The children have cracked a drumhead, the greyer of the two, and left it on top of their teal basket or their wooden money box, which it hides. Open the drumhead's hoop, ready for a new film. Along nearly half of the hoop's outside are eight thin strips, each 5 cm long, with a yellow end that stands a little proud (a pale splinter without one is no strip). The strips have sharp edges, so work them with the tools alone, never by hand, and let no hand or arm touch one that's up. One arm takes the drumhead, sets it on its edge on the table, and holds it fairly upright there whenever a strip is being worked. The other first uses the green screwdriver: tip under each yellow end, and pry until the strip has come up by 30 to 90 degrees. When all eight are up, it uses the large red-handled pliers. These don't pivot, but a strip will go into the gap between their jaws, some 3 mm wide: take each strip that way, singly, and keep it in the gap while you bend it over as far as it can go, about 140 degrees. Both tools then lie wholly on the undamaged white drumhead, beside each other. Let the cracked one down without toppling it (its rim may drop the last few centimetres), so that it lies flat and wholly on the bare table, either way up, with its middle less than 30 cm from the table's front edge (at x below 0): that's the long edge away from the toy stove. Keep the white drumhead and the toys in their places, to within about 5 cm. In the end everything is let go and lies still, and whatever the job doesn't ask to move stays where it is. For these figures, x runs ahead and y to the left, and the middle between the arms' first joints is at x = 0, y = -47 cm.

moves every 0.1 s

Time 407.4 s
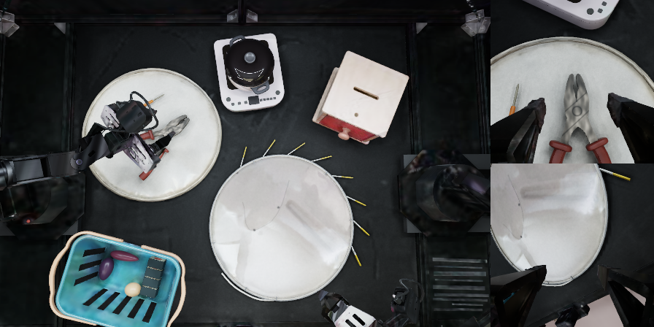C585 R545690195472590533435457563055 L460696289559566547563499423053

hold
hold
hold
hold
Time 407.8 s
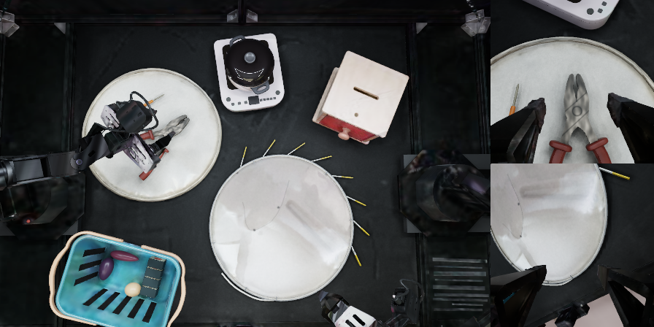C585 R545690195472590533435457563055 L460696289559566547563499423053

hold
hold
hold
hold
